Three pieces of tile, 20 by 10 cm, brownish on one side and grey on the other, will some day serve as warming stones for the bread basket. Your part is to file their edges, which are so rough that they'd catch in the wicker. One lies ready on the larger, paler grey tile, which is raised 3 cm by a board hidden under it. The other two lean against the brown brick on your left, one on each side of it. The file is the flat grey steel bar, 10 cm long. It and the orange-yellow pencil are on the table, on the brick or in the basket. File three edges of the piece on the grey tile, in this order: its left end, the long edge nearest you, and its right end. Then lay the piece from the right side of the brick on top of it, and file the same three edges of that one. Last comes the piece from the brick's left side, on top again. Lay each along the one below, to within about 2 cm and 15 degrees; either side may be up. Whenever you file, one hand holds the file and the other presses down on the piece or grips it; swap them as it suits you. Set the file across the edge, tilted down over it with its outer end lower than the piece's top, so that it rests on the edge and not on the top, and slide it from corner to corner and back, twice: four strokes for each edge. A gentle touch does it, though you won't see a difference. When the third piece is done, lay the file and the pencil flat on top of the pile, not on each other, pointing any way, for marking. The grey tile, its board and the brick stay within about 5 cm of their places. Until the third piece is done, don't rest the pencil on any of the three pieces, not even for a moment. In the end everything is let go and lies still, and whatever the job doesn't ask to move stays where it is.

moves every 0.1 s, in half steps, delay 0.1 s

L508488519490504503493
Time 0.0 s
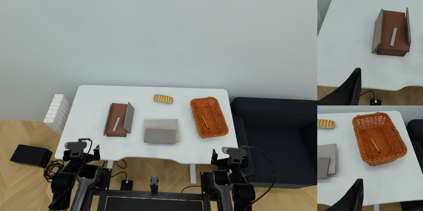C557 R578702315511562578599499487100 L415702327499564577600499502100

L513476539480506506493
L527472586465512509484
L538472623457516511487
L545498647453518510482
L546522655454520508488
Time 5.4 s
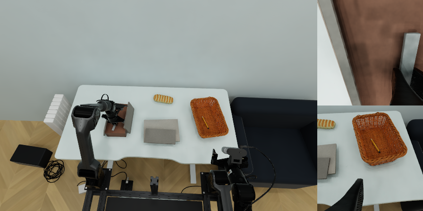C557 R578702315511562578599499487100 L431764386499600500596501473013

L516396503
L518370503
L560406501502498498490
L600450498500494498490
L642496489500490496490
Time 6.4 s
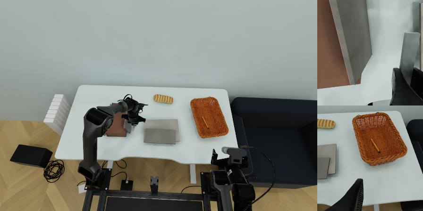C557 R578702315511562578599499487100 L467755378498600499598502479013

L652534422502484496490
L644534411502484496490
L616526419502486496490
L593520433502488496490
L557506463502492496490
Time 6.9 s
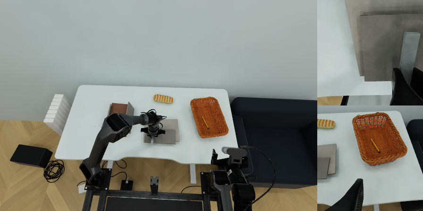C557 R578702315511562578599499487100 L494764361497600499599503487013

L533498487502494496490
L518492501
L516490505
L514492503
L514492503
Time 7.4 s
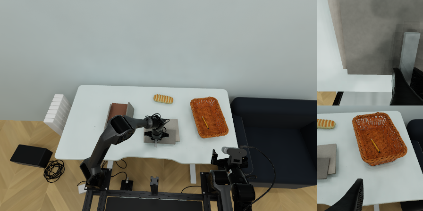C557 R578702315511562578599499487100 L498765357497600500600503490014

L510492501
L508494499
L506496500
L504496500
hold
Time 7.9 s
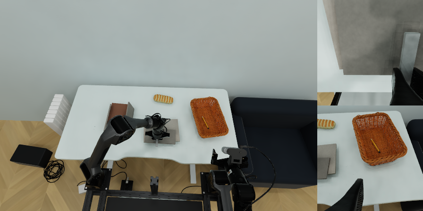C557 R578702315511562578599499487100 L499764358498600500600502491014

hold
hold
L500514498504500500490
L502528494506498500490
L500534496506500500490
L494538494
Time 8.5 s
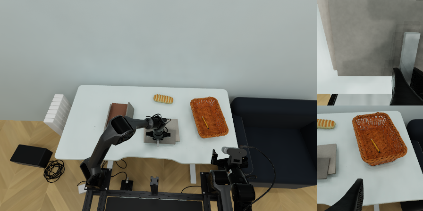C557 R578702315511562578599499487100 L501765358501600502600500493014

L490528497502502504519
L488518497502502504519
L488512497500502504514
L488512497
L488512497
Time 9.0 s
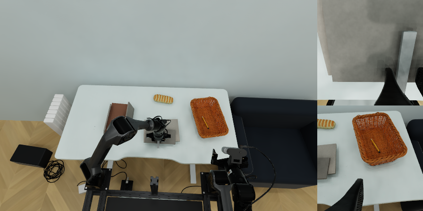C557 R578702315511562578599499487100 L501768357501600503600499493031

L488510497
L488510497
R485490515486492501491 L491492491504502502500
R472480530472482504491 L497472484510500499500
R449472566452468508479 L501474460516500497500
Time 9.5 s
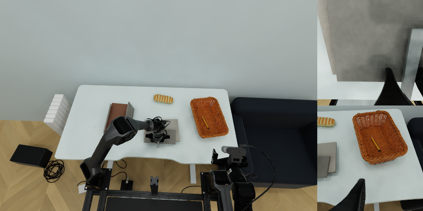C557 R577702316509566575599499489093 L499769356499600504600502492031

R431470598441460511483 L505480441522500494500
R423490624437458513477 L507488457518500495500
R418508639437458517484 L509490481510500493500
R424538638443464520479 L508488501506498494500
R428558634447470520486 L506486506
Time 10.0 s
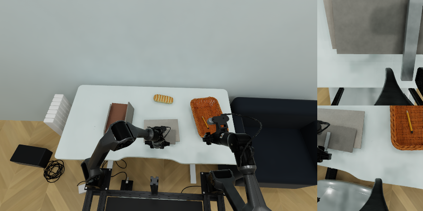C557 R563700336486592537599509514056 L499768348499599514600502491031

R431582622451474520482 L504488506
R433596614455476519488 L504488506
R435612597457480519483 L504490504
R439620587462482521488 L502494502
R441632571463486519485
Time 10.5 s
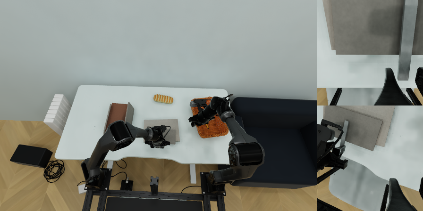C557 R550720359470595497593530522026 L500766348501599515600500492031

R444640558465488519490
R449644542467490519489
R452646528467492519493
R461622515475494514492
R470598506481496512500
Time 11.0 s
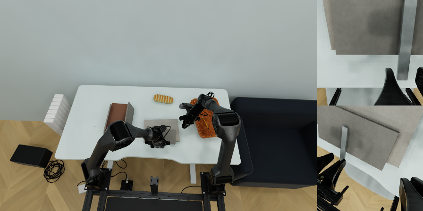C557 R540750368459586470587547517002 L500766349501599515600500492031

R482554503490496507500
R490524505496498504500
R494508504
R494502504
R496502504
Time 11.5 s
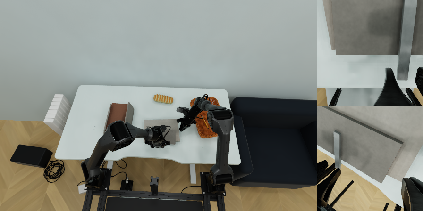C557 R538759369457583464585550514000 L500766349501599515600500492031

R496504502
R496502500
hold
hold
hold
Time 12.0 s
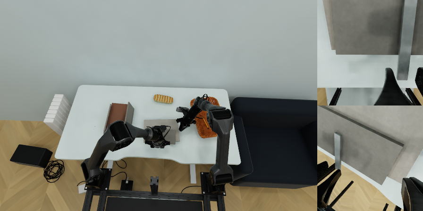C557 R537759369457583465585551514000 L500766349501599515600500492031

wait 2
R500500498500498500504 L506516500
L510532497500502500500
L510540497500502500496
L508544497
L508530499
L508518499
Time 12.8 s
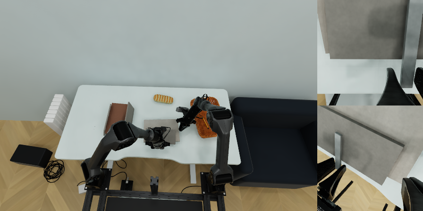C557 R537759369457583465585551515000 L500771348501599515600500492028

L508510499500502500494
L508508499500502500494
L506508500498502500489
L506508500498502502489
L504506498500500502490
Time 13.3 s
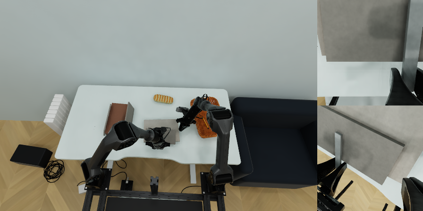C557 R537759369457583464585551515000 L500772349502599515600500491016

L502504498500500500493
L502502498498500500495
L502502498498500500495
L498474498500500500504
L494448500
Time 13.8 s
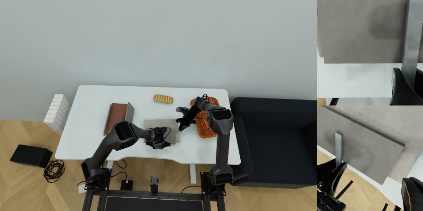C557 R537759369457583464585551515000 L501772349501599515600500491014

R478504504 L475442508500522498500
R456506505 L457446513500542498500
R440518507 L431464519502568500500
R436530507500504502500 L418478524504580498500
R459538509502506502500 L418486524510590495500
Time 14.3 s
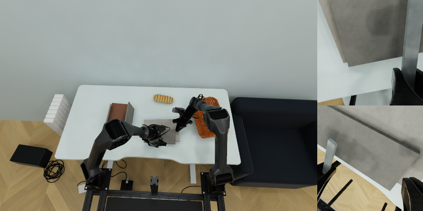C557 R531761369458582462584551517000 L494765350505599513594500465014

R481542512502508500500 L418490524514592495500
R495536512504506500500 L415496523520594494500
R501532514504504500500 L413502519524594496500
R501518514504504500500 L413508513528592500500
R499510512504504500500 L413510511532590502500
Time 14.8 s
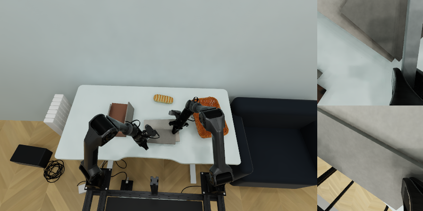C557 R527768368457582462584552516000 L476766354516598512552502414014

R501510512504506500500 L432510507528568502500
R501510512504506500500 L452510504522554502500
R501510512504506500500 L476512506514530501500
R501510512504506500500 L490518505510516499500
R501508510 L494516502
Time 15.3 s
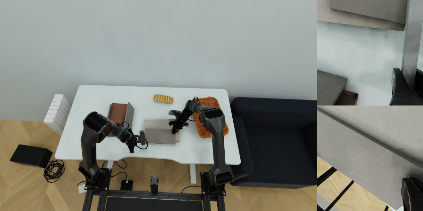C557 R527768368457582462584552516000 L465769355522596518512515402014

R501508508 L492508499
R503508508 L492502497
R502508506 L490500495
R502508506 L490500495
R502508506 L490500495
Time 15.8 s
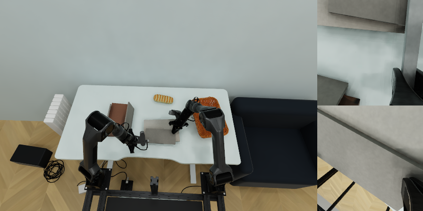C557 R526768369456581462584552515000 L465771355523596519510517402014

R502506506 L494500498
R502506506
R502506506
R502506506
R502506506
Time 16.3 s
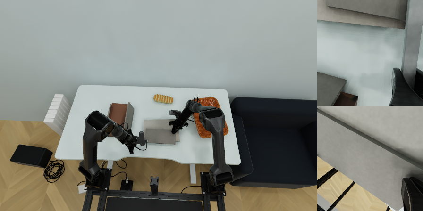C557 R526768369456581462584552515000 L464771354522596518511516402014

R502506506
R502506506
R502506506 L498508498
R502506506 L496518498498498500500
R502506506 L496526498
R502506506 L498528498498498498500
R502506506 L503518510
R502506506 L506510522500500500500
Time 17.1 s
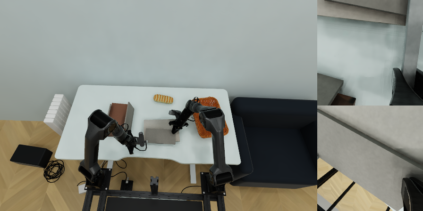C557 R526768369456581462584552515000 L464774355523596519512516402014

R502506506 L506506546500500504500
R502506506 L507504568502498506500
R502506504 L507500590502496506500
R502506504 L505498592502498506500
R502506504 L502500582498500506500
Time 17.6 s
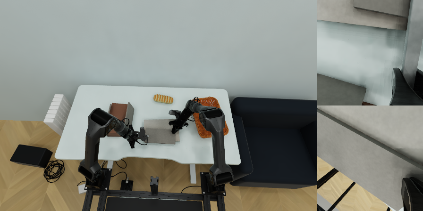C557 R526768369456581462584553515000 L465774366521595521513519403014

R502506504 L504504572496500506500
R502506504 L504504552494502504500
R502506504 L505504536492500503500
R502506504 L504502506494500502500
R502506504 L505500484
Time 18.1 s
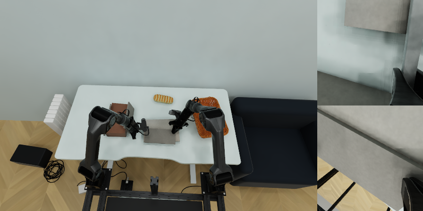C557 R526768369456581462584553515000 L466774378519596520513518402014

R502506504 L501502456496500500500
R502506504 L501504434494502500500
R502506504 L499504414494504500500
R502506504 L499504406494502500500
R502506504 L499504406
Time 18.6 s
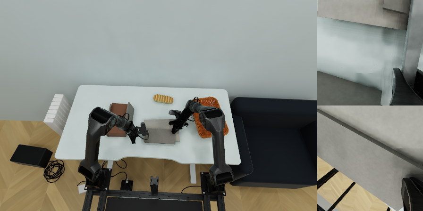C557 R526768369456581462584553515000 L465775368518597518514515402014

R502506504 L499504414496498502500
R502506504 L501502434494498500500
R502506504 L502502452494498500500
R502506504 L503504482492498501500
R502506504 L502504504492500501500
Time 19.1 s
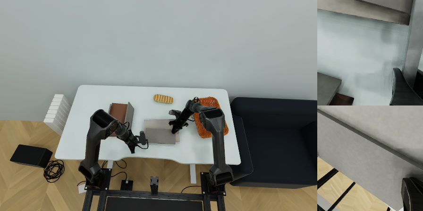C557 R526768369456581462584553515000 L464775355517597515518512402014

R502506504 L504502532494502504500
R502506504 L506500558496504506500
R502506504 L504498578501506510500
R502506504 L503498588505506514500
R502506504 L499498588507506515500
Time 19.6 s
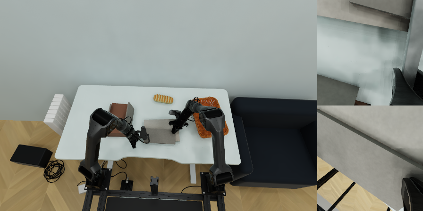C557 R526768369456581462584553515000 L465775364515598514516512402014

R502506504 L498498582507504515500
R502506504 L499500562503502514500
R502506504 L499500544501500510500
R502506504 L499498512501502508500
R502506504 L499498488500502506500
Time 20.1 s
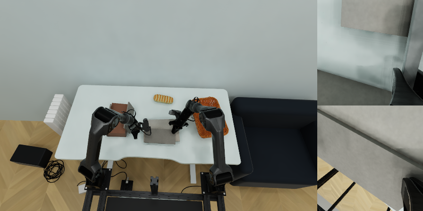C557 R526768369456581462584553515000 L466774378509598518513517402014

R502506504 L497500460498502506500
R502506504 L495502436496502506500
R502506504 L495504414496504504500
R502506504 L497504406496502504500
R502506504 L497502410496502504500
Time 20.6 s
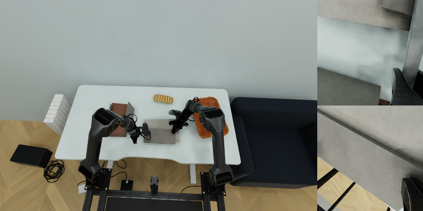C557 R526768369456581462584553515000 L464775368506598517514516402014

R502506504 L496500416496502506500
R502506504 L497500438498502506500
R502506504 L499498456
R502506504 L500482478
R502506504 L501468492502500502500
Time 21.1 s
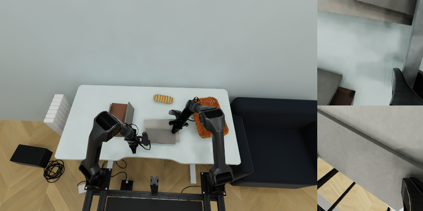C557 R526768369456581462584553515000 L463775354503599515514514402014

R502506504 L511464489498472496500
R502506504 L518470477489440491500
R502506504 L529480462481412485500
R502506504 L537484455477398482500
R502506504 L549486454474392480500
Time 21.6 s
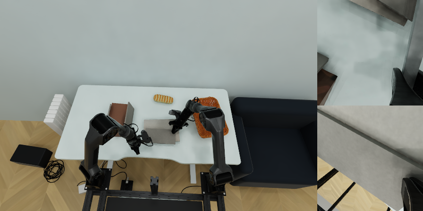C557 R526768369456581462584553515000 L466770349504599510546506412014

R502506504 L555486454472390480500
R502506504 L549492462475408484500
R502506504 L542498471479428490500
R502506504 L527510484488458495500
R502506504 L515524493494480500500
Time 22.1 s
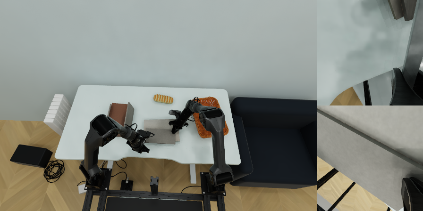C557 R526768369456581462584553515000 L474769341512599500591489459014

R502506504 L508522495
R502506504 L508512499
R502506504 L510504501
R502506504 L510502501
R502506504 L510502501
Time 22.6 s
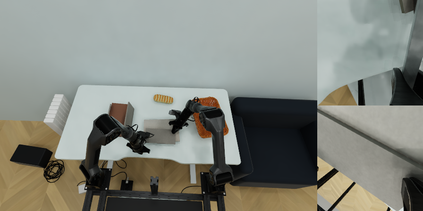C557 R526768369456581462584553515000 L473772340511599498593489465014

R502506504 L510502501
R502506504 L508500501
R502506504 L504500500
R502506504
R502506504
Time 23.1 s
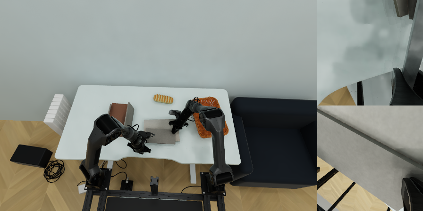C557 R526768369456581462584553515000 L475772340511599498593489464014

R502506504
R502506504
R502506504
R502506504 L498510498504502500500
R502506504 L494522496506504502500
R502506504 L496528498510504501500
R502506504 L494528498510504501500
R502506504 L506518500506504500500
R502506504 L518510499
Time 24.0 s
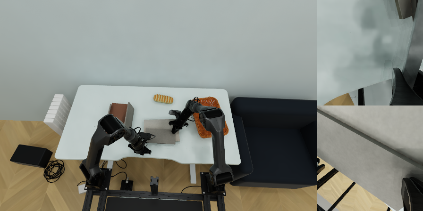C557 R526768369456581462584553515000 L475775340511599503593491464014

R502506504 L542506495
R502506504 L568502493500504498500
R502506504 L594498491500506498500
R502506504 L603496488
R502506504 L613496487
